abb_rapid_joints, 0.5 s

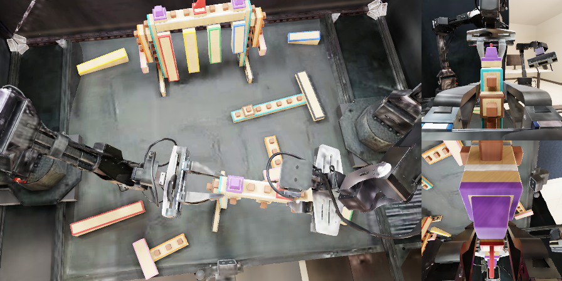R joints 42 -9 11 -25 73 60, -181 -138 258, 12 45 -89, -97 25 0, 31. L joints -18 14 47 -3 -76 3, -145 1 237, -25 -93 28, -97 26 -1, 31. Camera -273 25 910, 32 -2 -95, -11 -99 -1
T_ROB_R: MoveAbsJ [42.1,-8.6,11.4,-24.5,72.5,60.2], vmax, fine, tool0;
T_ROB_R: g_MoveTo 31.2;
T_ROB_L: MoveAbsJ [-17.7,14.1,46.6,-3.3,-75.6,2.8], vmax, fine, tool0;
T_ROB_L: g_MoveTo 31.1;

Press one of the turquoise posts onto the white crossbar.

T_ROB_R: MoveAbsJ [41.6,-8.4,12.2,-24.7,71.4,60.8], vmax, fine, tool0;
T_ROB_R: g_MoveTo 0.0;
T_ROB_L: MoveAbsJ [-17.5,14.8,46.8,-2.9,-76.0,2.7], vmax, fine, tool0;
T_ROB_L: g_MoveTo 0.0;
